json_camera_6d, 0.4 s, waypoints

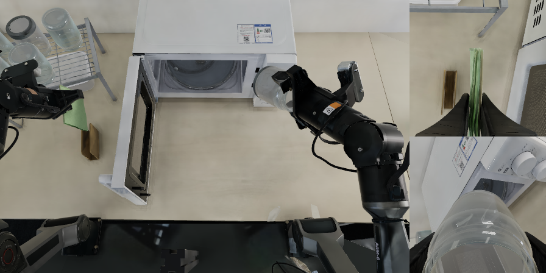R 170 -95 597, -36 -46 81, 47 66 58, 74. L -344 -76 700, 8 -5 100, 96 -27 -9, 8. Camera 866, -2 -38 -93
{"right": {"position": [0.170, -0.095, 0.597], "rotation": [0.804, -0.594, 0.019, 0.474, 0.660, 0.583], "gripper": 0.074}, "left": {"position": [-0.344, -0.076, 0.700], "rotation": [-0.278, -0.960, -0.027, 0.957, -0.274, -0.094], "gripper": 0.008}}

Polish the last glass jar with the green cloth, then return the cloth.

{"right": {"position": [0.141, -0.102, 0.564], "rotation": [0.841, -0.537, 0.070, 0.310, 0.583, 0.751], "gripper": 0.033}, "left": {"position": [-0.322, -0.106, 0.637], "rotation": [-0.379, -0.908, -0.180, 0.909, -0.328, -0.259], "gripper": 0.000}}
